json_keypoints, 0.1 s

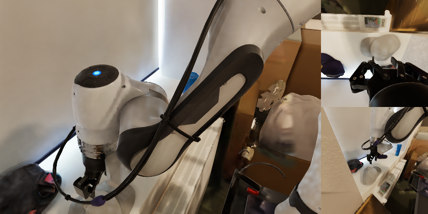R 533 253 189, 19 0 -98, -1 100 0, 64. Camera 235 472 670, 38 -73 -57, -88 -47 0
{"arm": {"points": [509.5, 253.0, 306.7, 533.4, 211.1, 189.1, 532.3, 295.1, 188.9]}}

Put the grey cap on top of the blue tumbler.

{"arm": {"points": [520.0, 277.4, 290.2, 545.0, 234.9, 173.0, 544.2, 318.9, 172.5]}}
